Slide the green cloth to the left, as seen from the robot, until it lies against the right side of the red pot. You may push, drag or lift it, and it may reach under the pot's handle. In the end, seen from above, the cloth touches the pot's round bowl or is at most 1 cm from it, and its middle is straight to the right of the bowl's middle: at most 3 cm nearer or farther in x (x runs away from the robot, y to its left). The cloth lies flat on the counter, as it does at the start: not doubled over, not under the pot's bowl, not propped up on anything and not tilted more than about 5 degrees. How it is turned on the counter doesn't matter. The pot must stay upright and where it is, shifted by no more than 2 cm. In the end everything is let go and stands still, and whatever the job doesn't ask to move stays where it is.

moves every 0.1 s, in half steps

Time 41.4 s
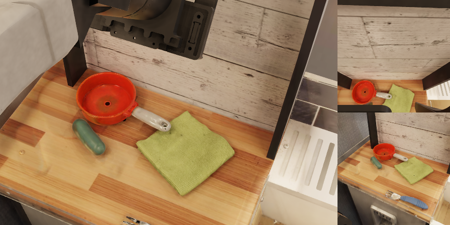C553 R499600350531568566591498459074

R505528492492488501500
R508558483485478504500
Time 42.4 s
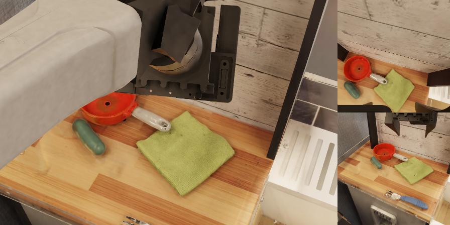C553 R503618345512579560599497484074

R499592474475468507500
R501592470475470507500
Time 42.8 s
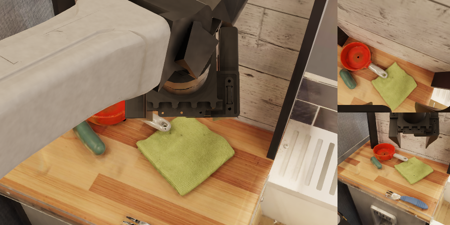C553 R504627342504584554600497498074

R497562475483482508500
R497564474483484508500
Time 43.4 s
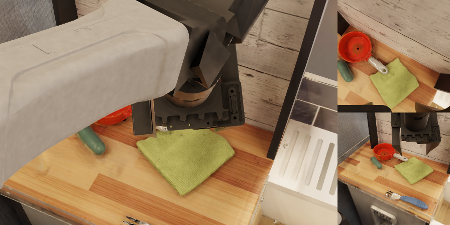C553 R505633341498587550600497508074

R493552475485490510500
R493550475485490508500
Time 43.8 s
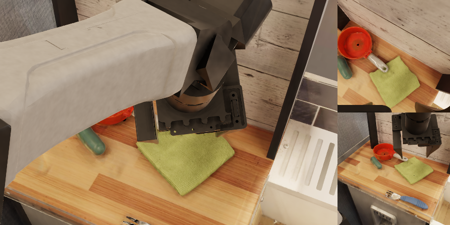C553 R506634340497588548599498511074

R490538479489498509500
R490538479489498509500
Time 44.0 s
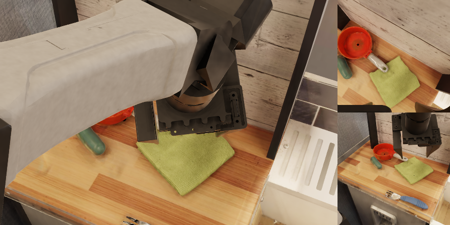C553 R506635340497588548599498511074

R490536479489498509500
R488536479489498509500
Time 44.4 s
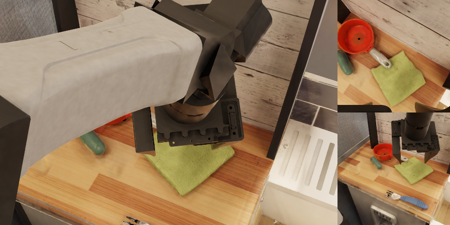C553 R504639338493590544599502512074

R498506496
hold
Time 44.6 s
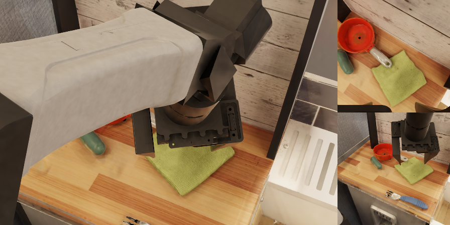C553 R504639338493590543599502512074

hold
hold
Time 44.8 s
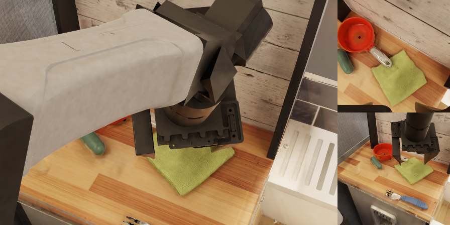C553 R504639337493590543599502513074

hold
R506520497500500500460
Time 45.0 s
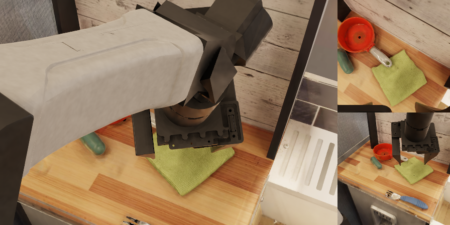C553 R504639337493590544599502513066

R513538493500500500460
R513554491500500500460
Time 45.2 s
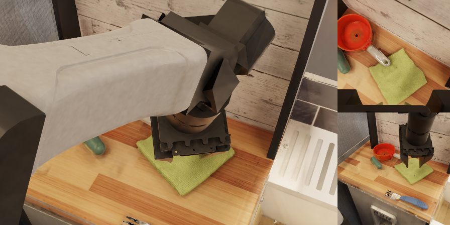C553 R505643337493590544599502512026

R511558493500500502481
R504554496
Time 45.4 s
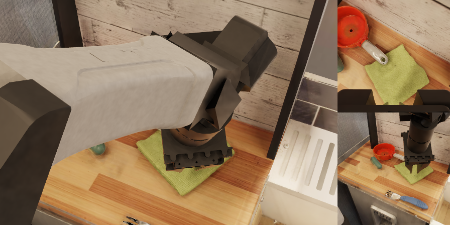C553 R506648336493590543599502512019

R502548500
R500538500
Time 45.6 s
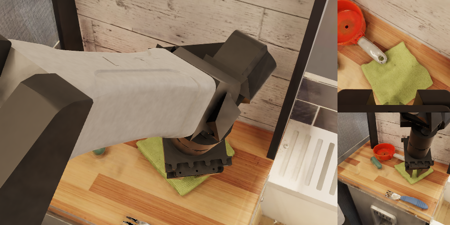C553 R506652336492590543599503512018

R500532502
R499520506500496498500
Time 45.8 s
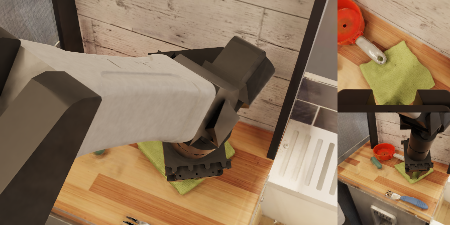C553 R506654336493589545599502512018

R495520508498492500500
R486518515496480500500
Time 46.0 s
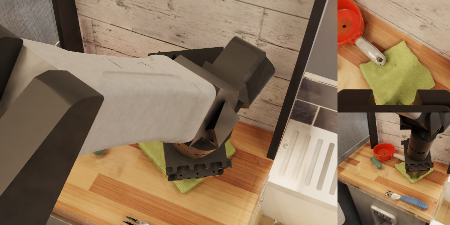C553 R507654337492589545599502513018

R481516524496470500500
R474516537496458500500
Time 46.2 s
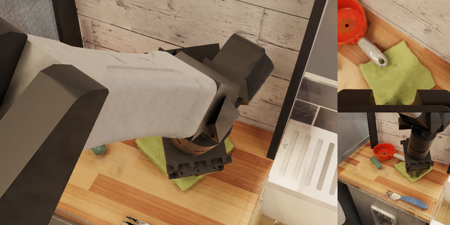C553 R506654338490589544598501520018

R467516547498450502500
R463516546498450504500
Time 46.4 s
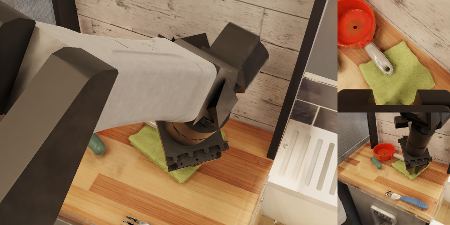C553 R505654342486590542595500531018

R463516540498452504500
R467518531498462504500
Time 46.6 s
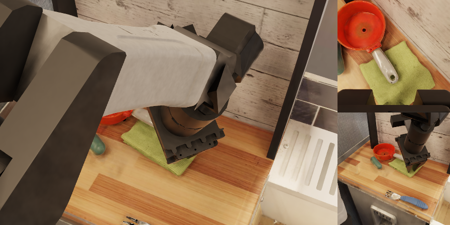C553 R503654345481590540591500541018

R471518525500470504500
R478508518498480504500
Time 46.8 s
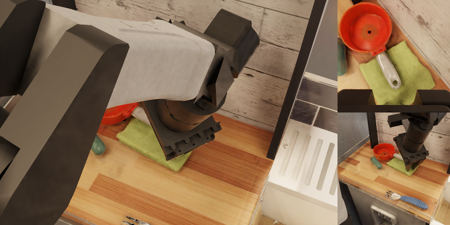C553 R503654346479590539589500547018

R482496516497486506500
R486476517498490504500
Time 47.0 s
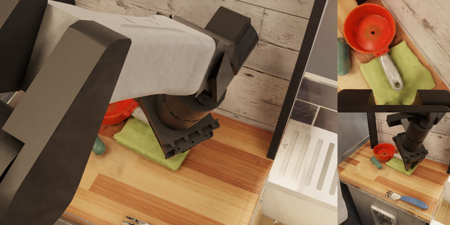C553 R501654346476590537587503549018

R492458519500494502500
R498430518
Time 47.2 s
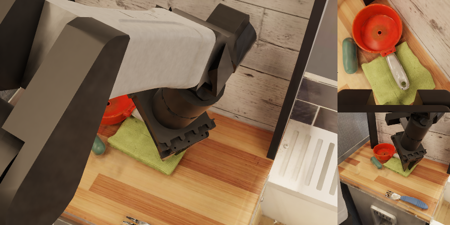C553 R500652344473590533586507550018

R504408519509496495500
R499390508511498493540
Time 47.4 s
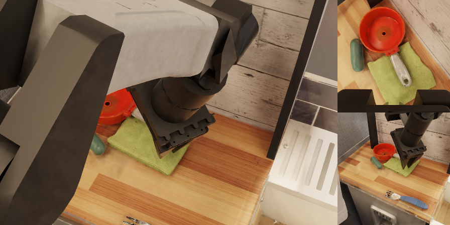C553 R498648343471591530586511550025

R496376500515498490540
R493378487519498488540
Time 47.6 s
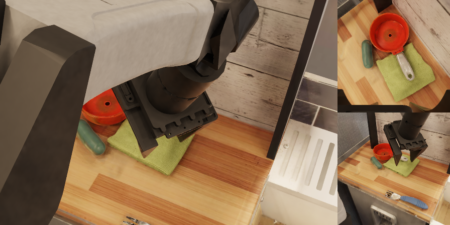C553 R497640341471591531586510550060

R489388475517498490520
R494422485515498492506
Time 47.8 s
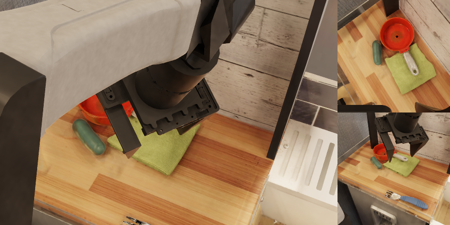C553 R495633337471590532586509551074

R506448505515498490500
R510466515513498491500
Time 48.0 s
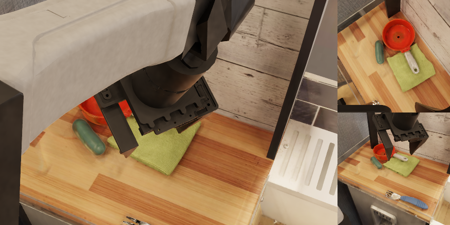C553 R495632337472590533586508551074

R510470515511500491500
R510470515511500491500
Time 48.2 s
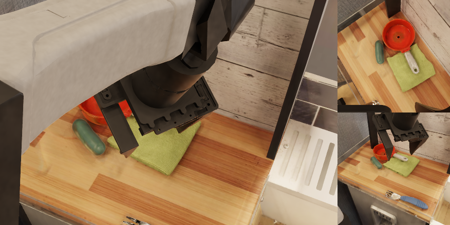C553 R495632337472590533585508551074

R508470515511500493500
R509470513511500493500
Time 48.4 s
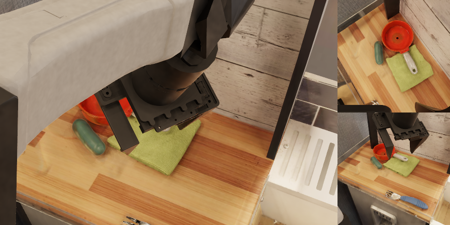C553 R495631337472590534585507551074

R507478511509500495500
R504488504
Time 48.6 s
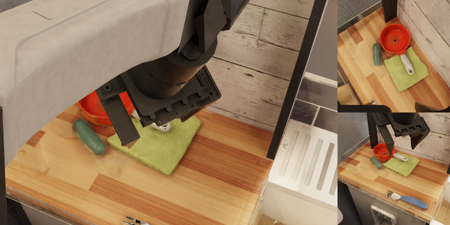C553 R496628338474589537586503552074

hold
hold
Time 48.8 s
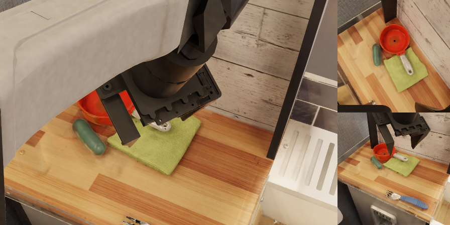C553 R496628338474589537586503552074

hold
hold
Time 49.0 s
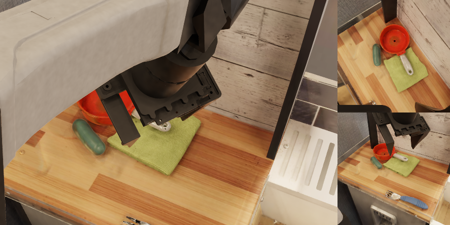C553 R496628338474589537586503552074

hold
hold
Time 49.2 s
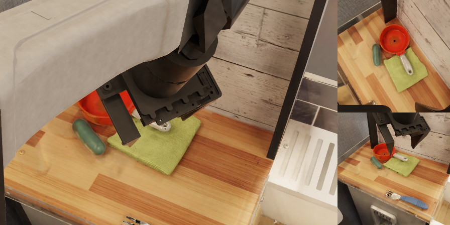C553 R496628338474589537586503552074

hold
hold
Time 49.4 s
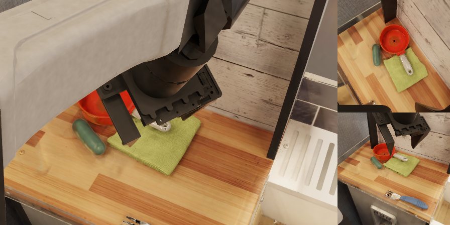C553 R496628338474589537586503552074

hold
hold
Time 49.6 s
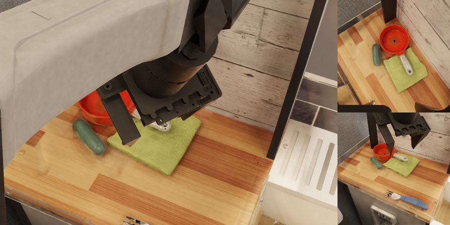C553 R496628338474589537586503552074

hold
hold
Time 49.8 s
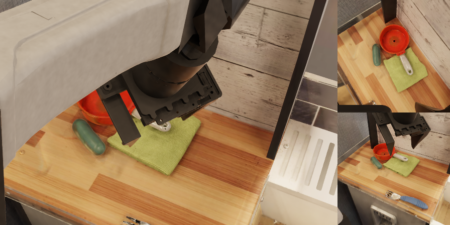C553 R496628338474589537586503552074

done
